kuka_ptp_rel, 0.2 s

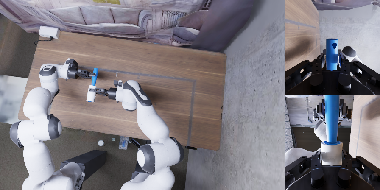R joints -23 43 45 -112 85 121 -103, 554 149 221, 0 100 -1, 1 -1 -100, 46. L joints 5 48 14 -88 -87 73 1, 654 162 221, 0 -100 0, 1 0 100, 38. Camera 348 -203 1426, 18 3 -98, 14 -99 0

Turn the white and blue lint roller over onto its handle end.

R: PTP_REL {A1 -0.17, A2 -0.09, A3 -0.03, A4 -0.15, A5 -0.05, A6 -0.15, A7 0.02}
R: GRIP(6.1)
L: GRIP(78.5)
